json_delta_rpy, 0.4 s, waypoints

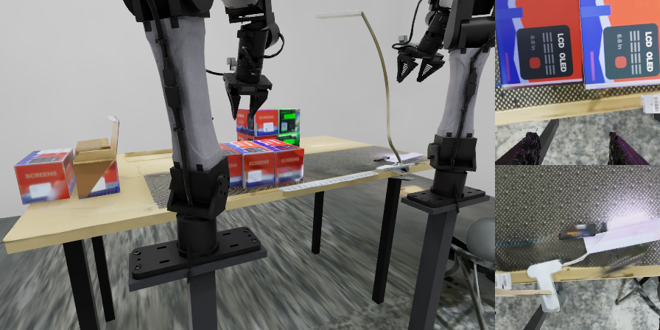R 276 -484 302, 46 -1 -89, -1 -100 0, 94. L 235 138 206, 40 -1 -92, -8 -100 -2, 41. Camera -389 383 254, 89 -37 -26, -38 -92 0

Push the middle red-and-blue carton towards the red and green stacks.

{"left": {"position": {"x": -1.6, "y": -58.2, "z": -27.1}, "rotation": {"roll": -0.8, "pitch": -1.8, "yaw": 4.7}, "grip": 0.42}}
